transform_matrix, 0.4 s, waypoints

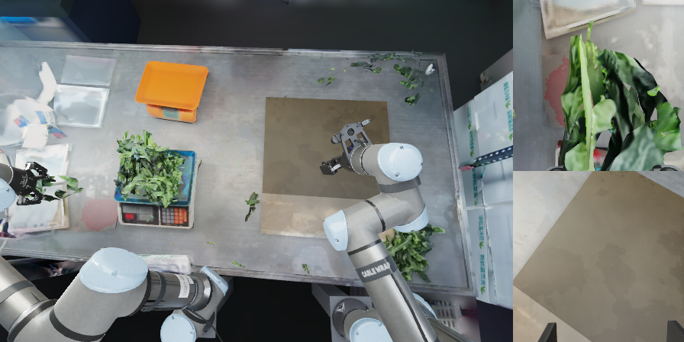R 549 -199 336, 32 19 -93, 50 -86 0, 87. L 457 771 291, 0 -1 -100, 100 0 0, 53. Camera 298 6 1137, 25 6 -97, 1 -100 -5
right matrix: 0.802 0.505 0.319 0.549 0.467 -0.863 0.191 -0.199 0.372 -0.004 -0.928 0.336; gripper: 0.087
left matrix: -0.003 1.000 -0.002 0.457 1.000 0.003 -0.007 0.771 -0.007 -0.002 -1.000 0.291; gripper: 0.053

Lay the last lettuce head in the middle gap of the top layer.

left matrix: -0.002 1.000 0.001 0.455 1.000 0.002 -0.003 0.766 -0.003 0.001 -1.000 0.312; gripper: 0.054
